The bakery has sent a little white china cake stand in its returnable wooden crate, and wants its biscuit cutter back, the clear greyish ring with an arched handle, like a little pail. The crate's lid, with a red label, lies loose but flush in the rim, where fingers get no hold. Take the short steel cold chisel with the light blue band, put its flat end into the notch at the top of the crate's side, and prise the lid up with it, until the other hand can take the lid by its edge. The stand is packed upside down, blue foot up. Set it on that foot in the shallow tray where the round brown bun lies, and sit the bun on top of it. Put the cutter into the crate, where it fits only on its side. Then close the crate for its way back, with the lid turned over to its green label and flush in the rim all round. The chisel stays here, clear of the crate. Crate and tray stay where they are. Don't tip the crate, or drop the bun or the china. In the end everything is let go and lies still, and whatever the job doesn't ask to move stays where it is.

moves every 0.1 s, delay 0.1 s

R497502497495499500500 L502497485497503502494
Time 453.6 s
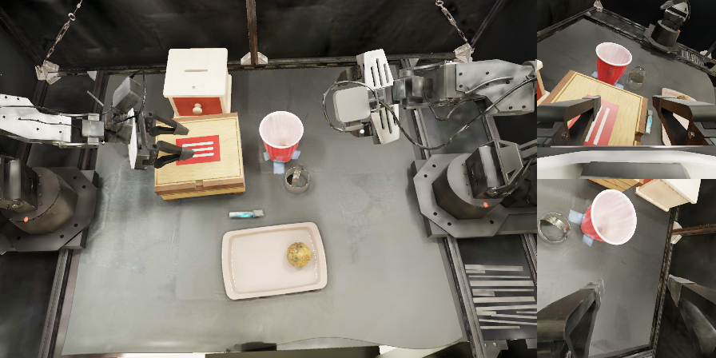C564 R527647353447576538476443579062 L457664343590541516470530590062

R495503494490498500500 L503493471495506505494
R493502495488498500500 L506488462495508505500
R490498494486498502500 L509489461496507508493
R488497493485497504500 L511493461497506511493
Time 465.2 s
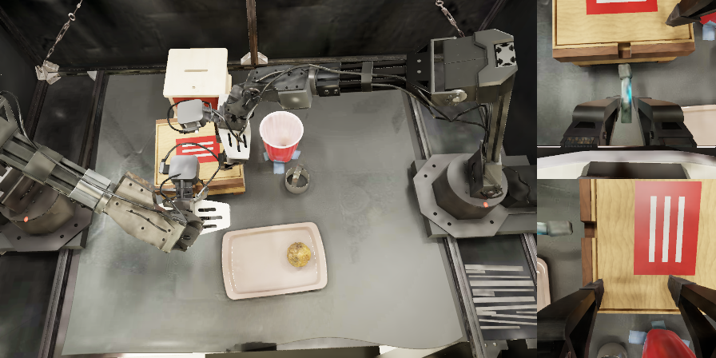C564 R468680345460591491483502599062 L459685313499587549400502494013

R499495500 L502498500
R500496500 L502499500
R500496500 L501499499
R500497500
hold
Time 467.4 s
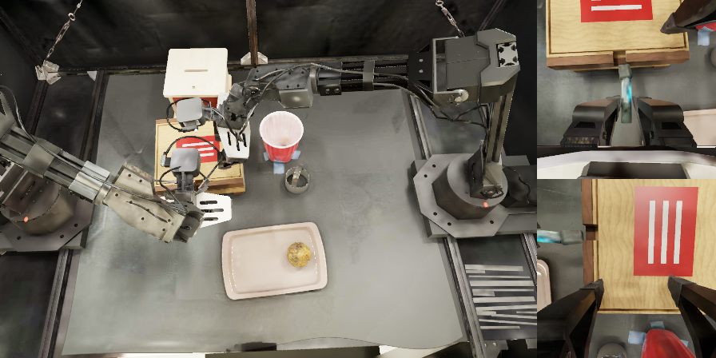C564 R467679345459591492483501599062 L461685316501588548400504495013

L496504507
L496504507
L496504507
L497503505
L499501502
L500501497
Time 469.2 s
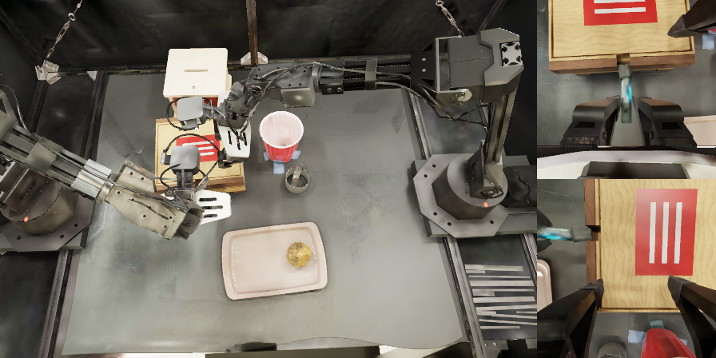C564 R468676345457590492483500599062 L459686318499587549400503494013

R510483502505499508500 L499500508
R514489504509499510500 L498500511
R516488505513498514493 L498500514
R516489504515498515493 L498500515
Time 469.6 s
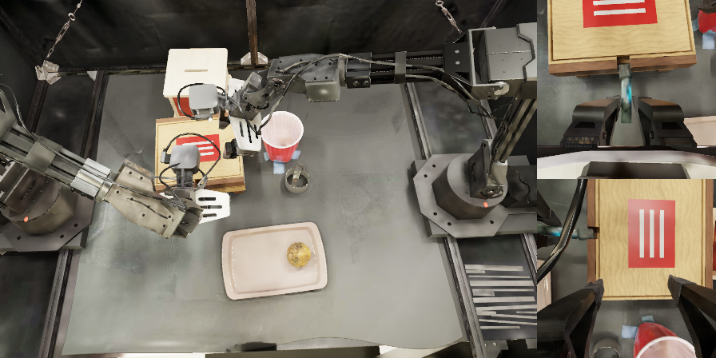C564 R471668346446584498484492598061 L459686319500587549400502496013

R515492504515496515492 L498499516
R515495505514496515495 L498498516
R514497505514495515494 L499498514
R513498505514494515500 L499499512500497499490
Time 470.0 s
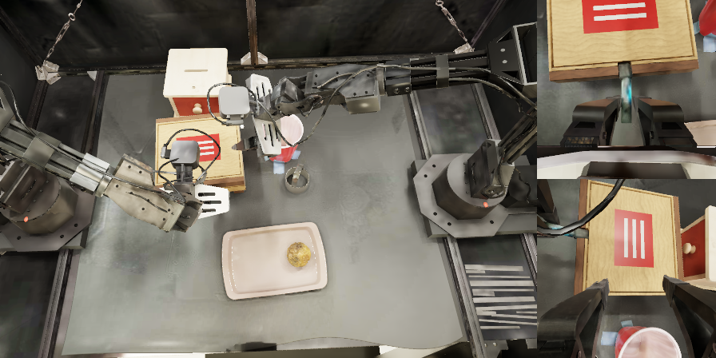C564 R476662348430571510484471594051 L459687321500587549400502497013

R511499504513494516494 L499498511504497500490
R511500504513493516495 L499497510509497500490
R510501505512492516493 L499497509512497501490
R510502508511493516495 L500496506513498501490
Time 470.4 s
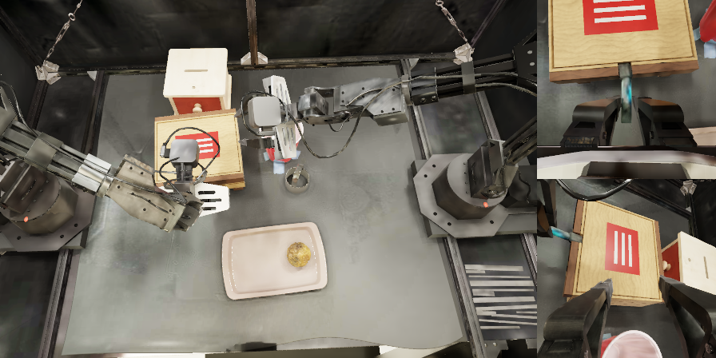C564 R479659348415552513484453587043 L458687323499585553400502495013

R509505509510492516493 L502494503513499500490
R508505509510491516495 L503493504513499500490
R507508508508490516492 L503491504513499499490
R505513508506490515494 L503490504513499499490
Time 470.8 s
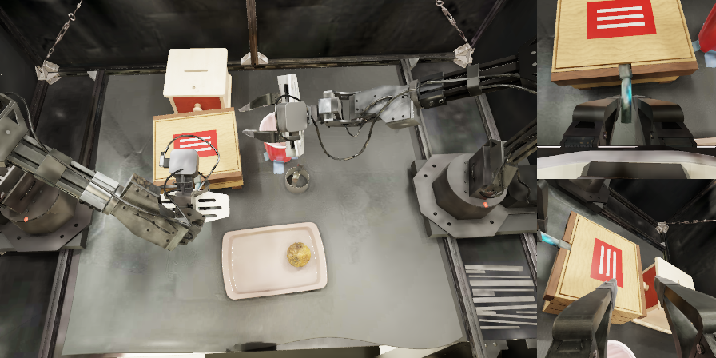C564 R482655351405529508488439578034 L458687324497576565400500495013

R503517507503489515489 L503486505511499499490
R501519507501488514491 L503484504509500499490
R500521507499488512495 L503477505505500499490
R499523507498490509500 L503471507
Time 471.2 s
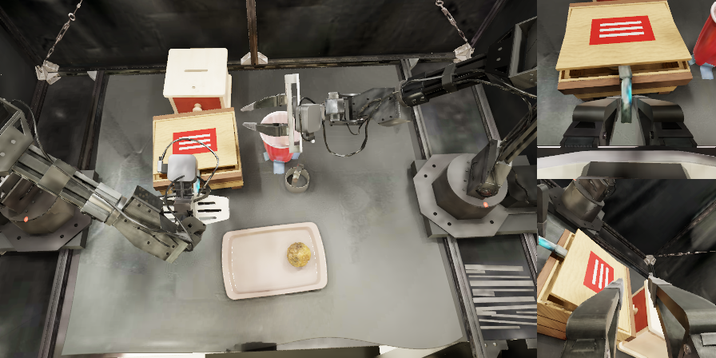C564 R482656353400507496492432573022 L457683325496568573400499495013

R497524508497494505500 L503467510
R495524508498497502500 L503465514500499497490
R497520506 L503468516500498497490
R499515504 L502472516500498497490
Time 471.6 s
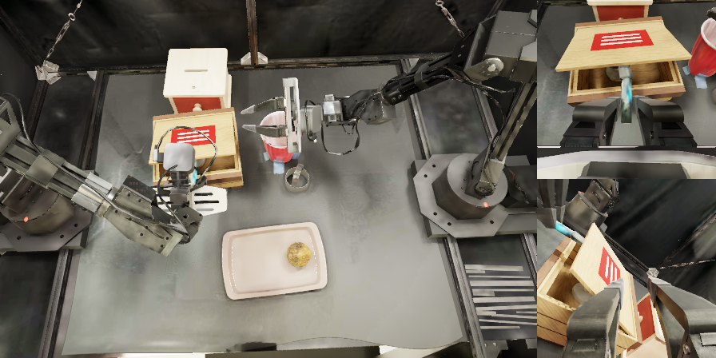C564 R481661355401499488492433573022 L457675328496567574400498496013

R500511503 L503476514500499497490
R499510502 L503482510
R499510502 L502484509
R500509503 L502485509
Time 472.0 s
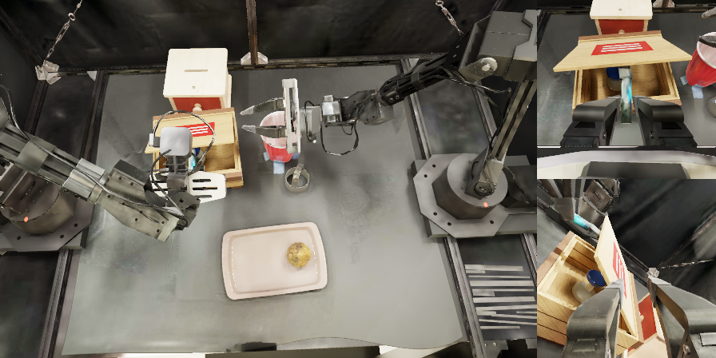C564 R481662355401499488492433573022 L457670331496567574400499495013

R500507502 L503485510
R500505502 L503485510
R500502501 L503485510
L502485509
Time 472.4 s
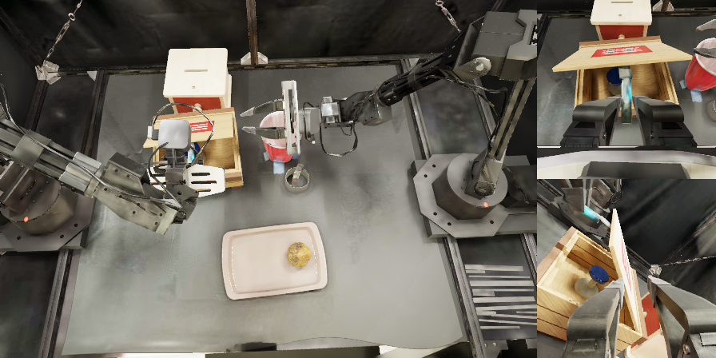C564 R481664356401501488491433574022 L457668333496567574400499496013

L502487509
L503489507
L503491505
L503491504
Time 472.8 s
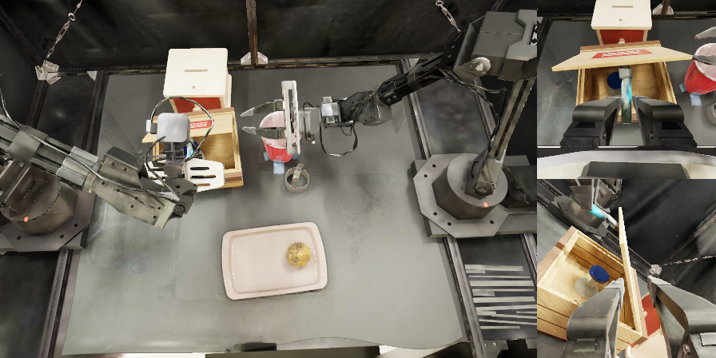C564 R481664356401501488491433574022 L457666335496567574400499495013

L502492503
L502492503
L502494503
L502496502
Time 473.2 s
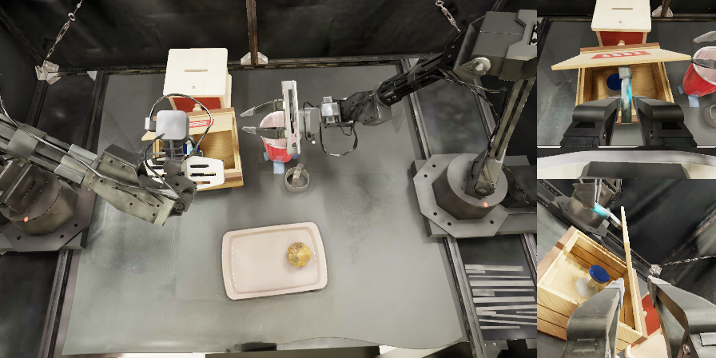C564 R481664356401501488491433574022 L457665335496567574400500495013

L501498501
hold
hold
hold
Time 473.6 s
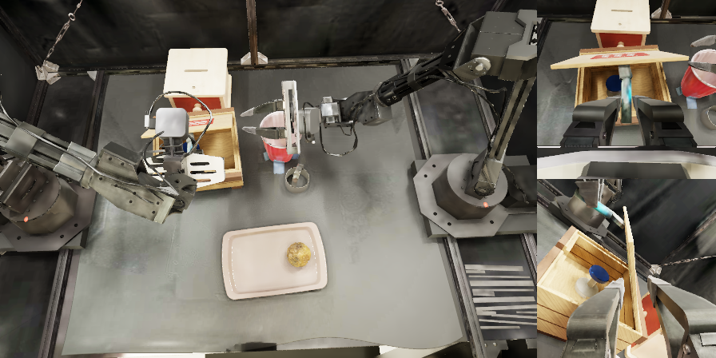C564 R481664356401501488491433574022 L457664336497567574400501495013

hold
R493501499501499500500
R486500498502499501500
R482501498503498501500
R480501497504498501500
R480501496505498500500
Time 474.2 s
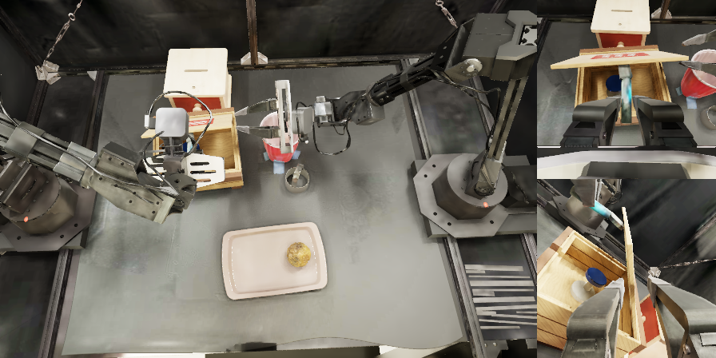C564 R477664357401500488491432572022 L457664336497567574400501495013

R479500496505498500500
R486500496503499500500
R493500498
R498500499
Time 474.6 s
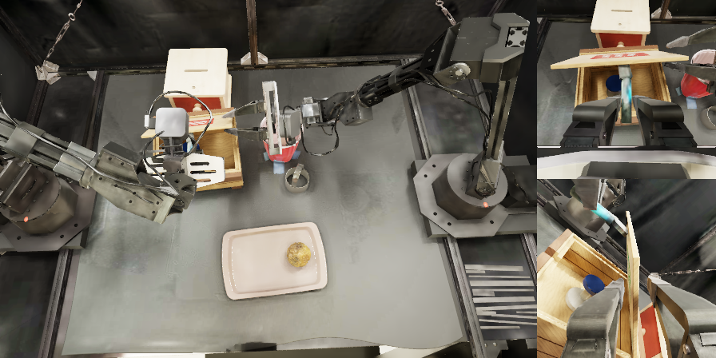C564 R471665355401500486490429570022 L457664336497567574400501495013

hold
R499499500501500500477
R499499500501500500477
R499499499500500500491
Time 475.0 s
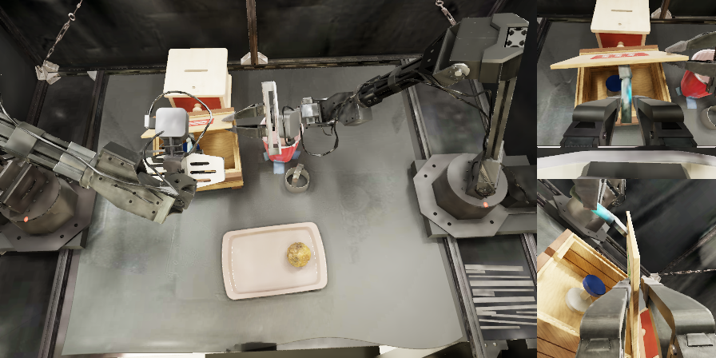C564 R471665355401500486490429569007 L457664336497567574400501495013

R499499500500500500495
R499499500500500501495
R499499501500500501495
R500490499501500502495 L501501485
R501483500502500503495 L502502470
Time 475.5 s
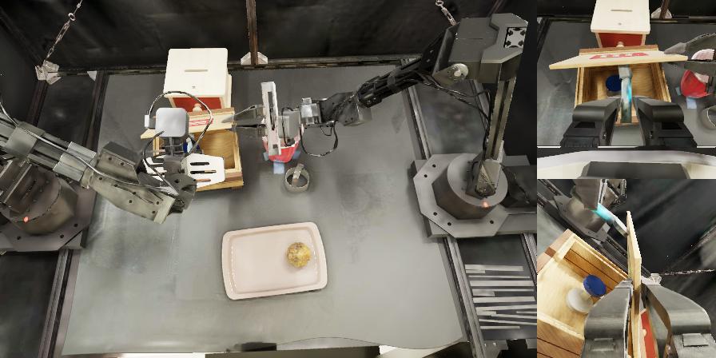C564 R471665355401500485490429569005 L457664335497567574400501494013

R501482499502500504495 L503502468
R503468499503500507495 L499505466499503501490
R504457498504500509495 L494507467499505501490
R505455497504500509495 L493507470499505501490
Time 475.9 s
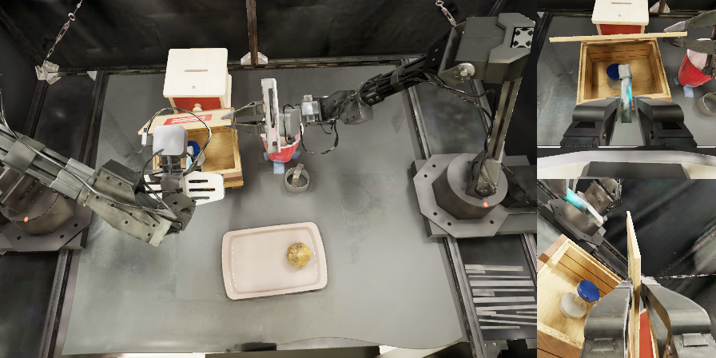C564 R471660355401497486493427568005 L457664326498567574400501496013

R507455496503501507495 L485511470499509501490
R509454495503503506495 L477515472499513502490
R509462495503503504495 L477513476498512502490
R512465493502507500495 L475515478498514501490
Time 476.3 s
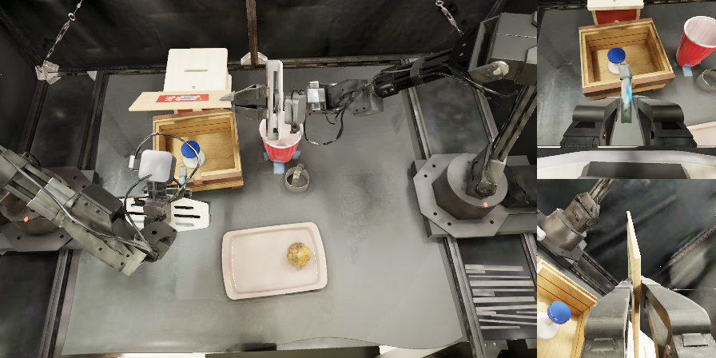C564 R472644355401489488501423564005 L453667316506568573400501508013

R515465493502511497495 L472521480498516501490
R514471493501509497495 L477518484498514502490
R518474494498510494495 L478522486498515502490
R523474496496513491495 L477528488498516502490
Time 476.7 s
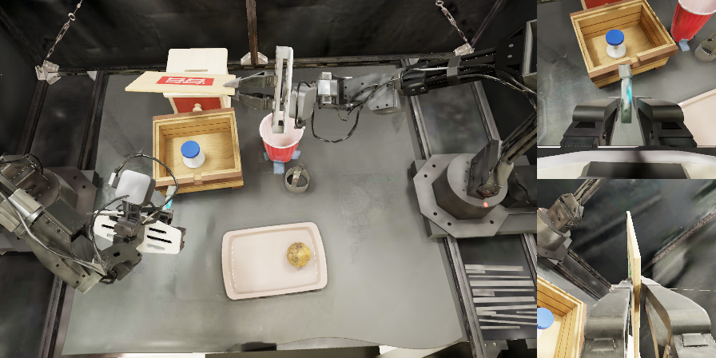C564 R476633353400492498505422562005 L446672309518570569403501525013

R520477497496511493495 L481525490498514502490
R522480496494509492495 L482528491498514501490
R525483500491510490495 L481533494498516501490
R522485499492508491495 L483530495499514502490
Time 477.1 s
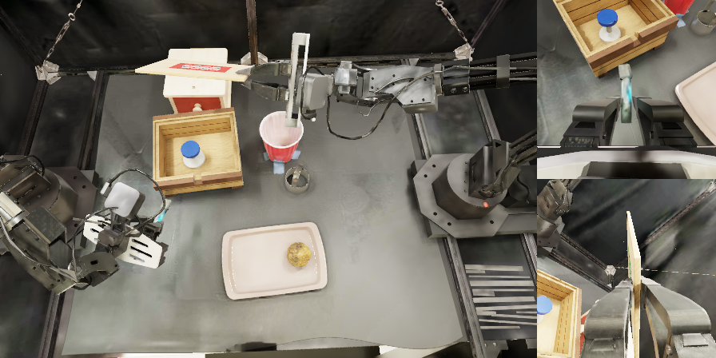C564 R483624353401502513507424565005 L440681306530573562409502542013

R521487498490506492495 L485532496499514502490
R522485501489506491495 L486537499499515502490
R521484502490505493495 L487536500499514502490
R524485504488504491495 L488539502500513502490
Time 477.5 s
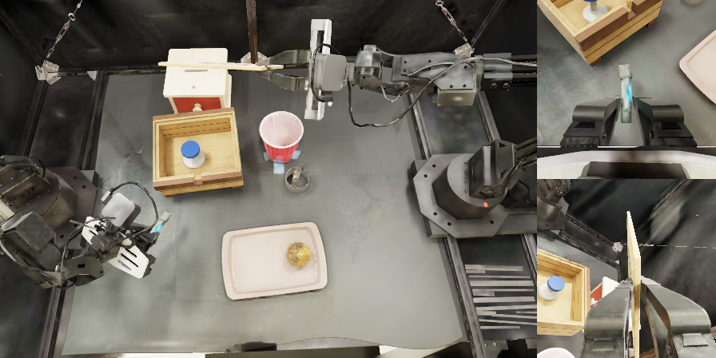C564 R491620354403517520503431572005 L436691304540575553418503557013

R528487506485505490495 L489543504501513502490
R521490507490504493495 L490532505502509503490
R523493509489503492495 L491526505502505503490
R527495510485503490495 L493525505502501503490
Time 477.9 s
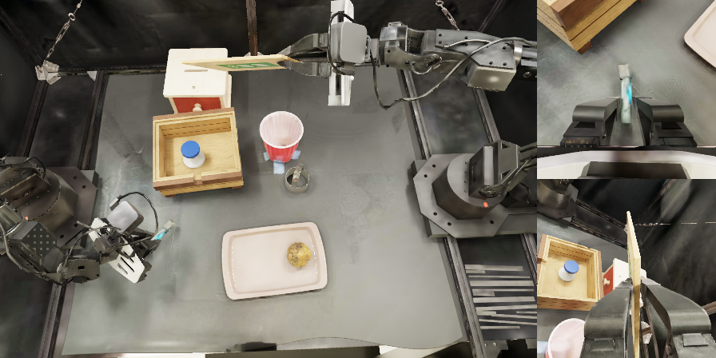C564 R500617355407531520498442581005 L434702303546575547426505567013

R534496513482503489495 L493519505503500503490
R536498514481503489495 L494512505503500502490
R536502515480503490495 L494507505
R536505516479503491495 L494506505
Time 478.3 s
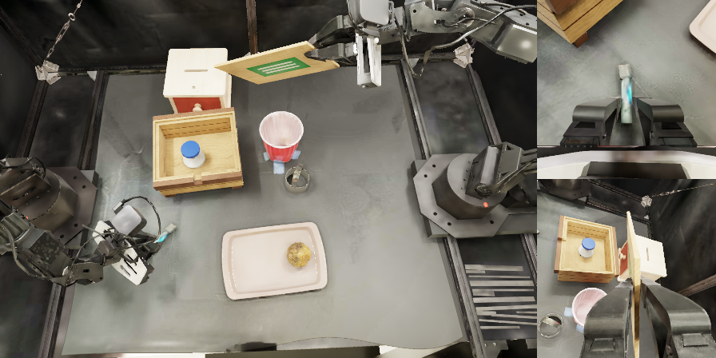C564 R512617360414548515494460592005 L434706303546575546426504567013

R536508516479503492495 L493505505502500502515
R535509516479503493495 L493505505502500502515
R522505510486501497495 L495504503501500502511
R520508511485501498495 L496503503
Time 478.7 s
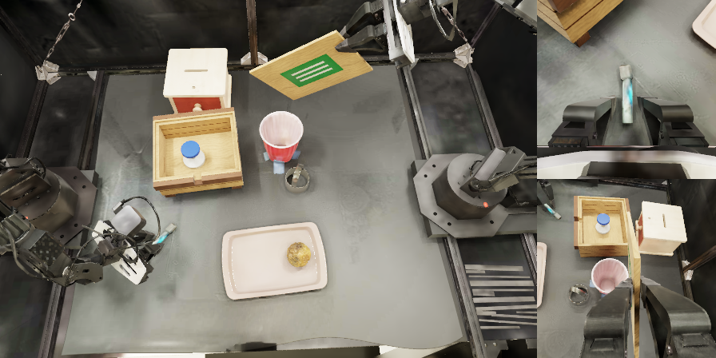C564 R525620366420559506495483598005 L433707304546575547426503567025

R523511512481502498495 L498502502
R518509512485503498495 L498486500
R508504508492502500495 L498470498
L499473498
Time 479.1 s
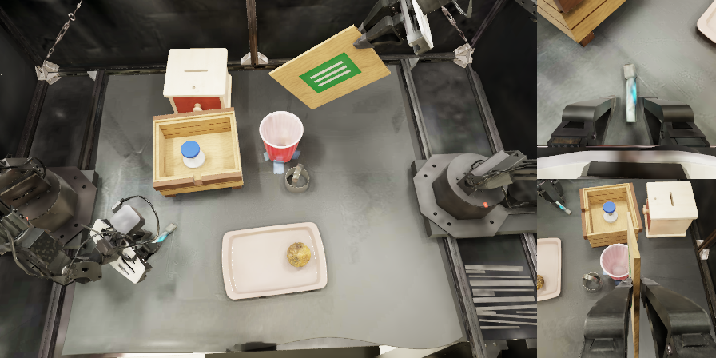C564 R532623369421562498497500600005 L432705305544576548426500567026

R498500501 L503470500499499499509
R498501502 L506465503499500499509
R498501502 L507460505498500498506
R498501502 L509459508498498498510
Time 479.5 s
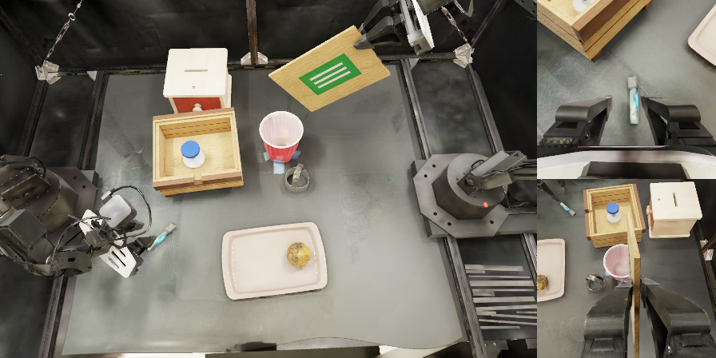C564 R532623369421561496496501600005 L431695306545575548427499568034

L510458511498498499509
L511461511498498499505
L513464516497498499508
L517466521496498500507
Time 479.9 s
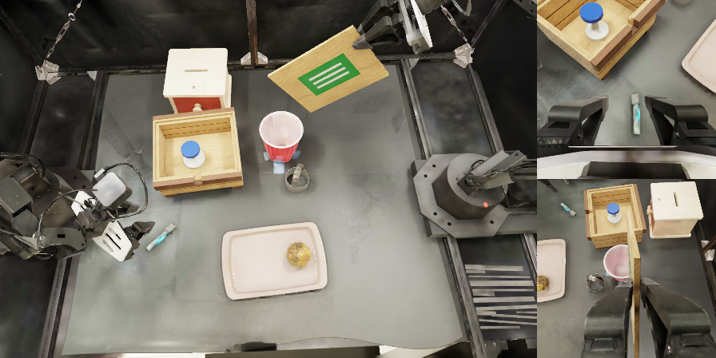C564 R532623369421561496496502600005 L433682311544576548427499568045

L516472520496497500500
L518478523495496500500
L521481526495497500500
L522483527495497500500
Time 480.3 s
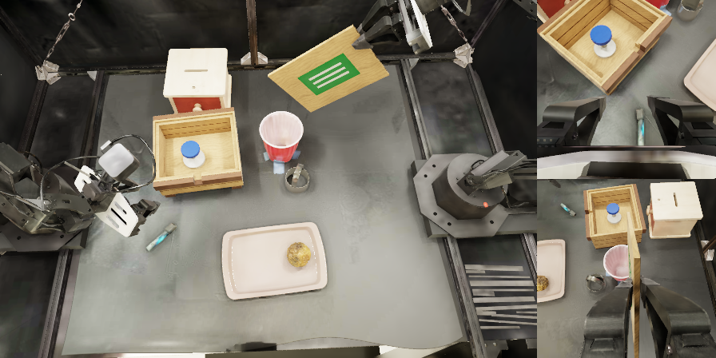C564 R532623369421561496496502600005 L437675319541579547425499566050

L523488530494496501506
L524491532493496501506
L525493535493495501500
L525497536493495502507
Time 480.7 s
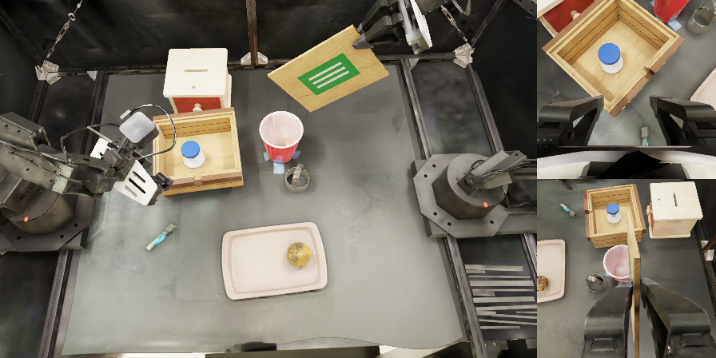C564 R532623369421561496496502600005 L442673331535583543422500563055

L524499535493495503507
L522499534493495502500
L518497524495496500500
L516498520495496500500
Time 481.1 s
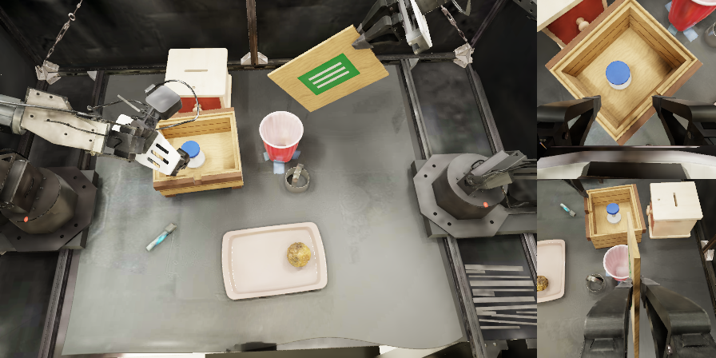C564 R532623369421561496496502600005 L447675343527588538419500558062

L515500516495498500500
L513501518496497500500
L513499516497497499500
L512498513498498499500
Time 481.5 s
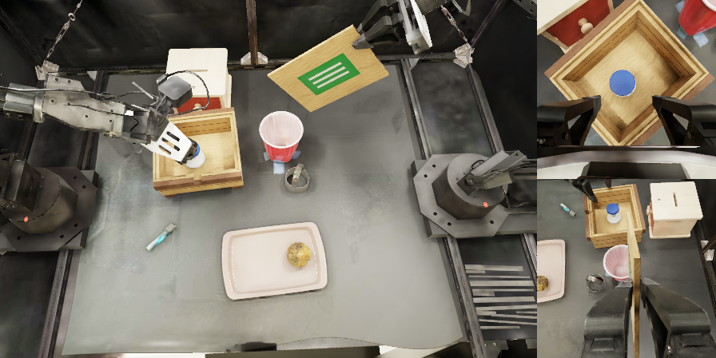C564 R532623369421561496496502600005 L448677348522591534417500555062

L512496511498499498500
L511496511498499498500
L511495511
L511496511499499498500
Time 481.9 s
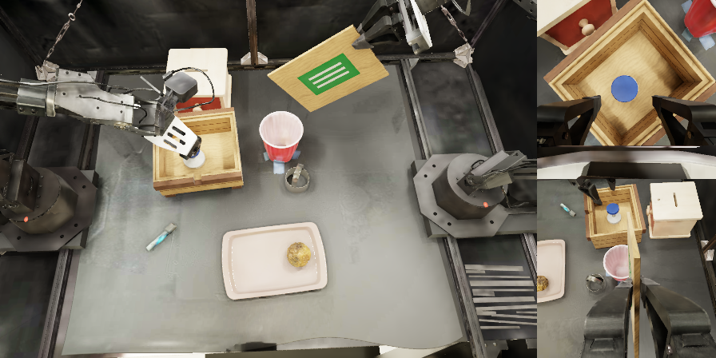C564 R532623369421561496496502600005 L449679351520593532416500554062

L511496511499498498500
L510494508
L509493506
L508492504
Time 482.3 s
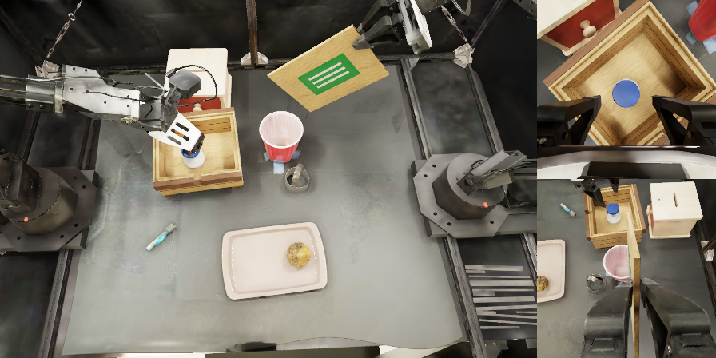C564 R532623369421561496496502600005 L450680353518593531415500552062

L509492505
L509492505
L509492505
L506493503
L503496502
